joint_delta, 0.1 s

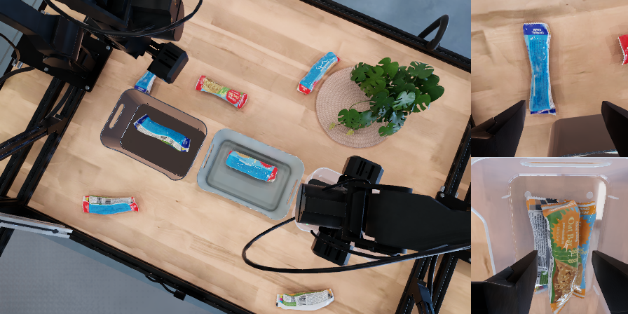R joints 16 97 69 -65 0 15, -74 -185 90, 1 -5 -100, 100 1 1, 40. L joints 14 68 49 -68 -2 -67, 46 279 110, 4 -4 -100, -17 -98 3, 58. Camera -120 17 697, 9 4 -99, 41 -91 0

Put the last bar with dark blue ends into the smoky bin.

R500494519476500500501 L524509504489506516501
